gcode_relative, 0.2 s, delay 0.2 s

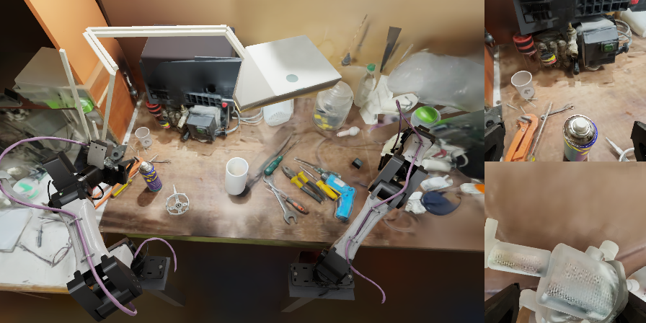R 380 -614 60, -1 -8 -100, -42 -91 8, 61. L 273 357 276, 87 -29 -40, -32 -95 -2, 89. Camera -187 -48 986, 55 2 -84, 5 -100 1

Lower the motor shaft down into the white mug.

T1 G91 G1 X-0.5 Y-0.1 Z-0.9 A0.0 B0.0 C0.1 S40.0
T2 G91 G1 X0.0 Y0.0 Z0.0 A0.0 B0.0 C0.0 S89.6
